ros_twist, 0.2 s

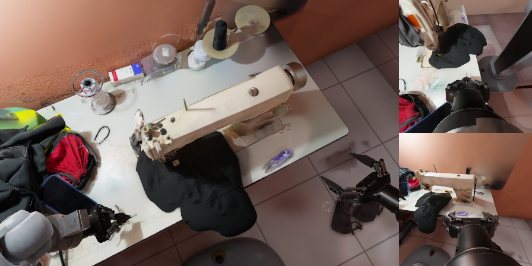R 298 -344 173, 77 21 -60, 26 -97 -1, 102. L 369 218 42, 0 -50 -86, -100 -1 0, 3. Camera 271 37 878, 30 -11 -95, -34 -94 0

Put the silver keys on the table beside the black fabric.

right_twist: {linear: {x: 0.000, y: 0.000, z: 0.000}, angular: {x: 0.00, y: 0.00, z: 0.00}}
right_gripper: {position: 0.102}
left_twist: {linear: {x: -0.001, y: -0.003, z: -0.083}, angular: {x: -0.01, y: -0.02, z: 0.00}}
left_gripper: {position: 0.000}
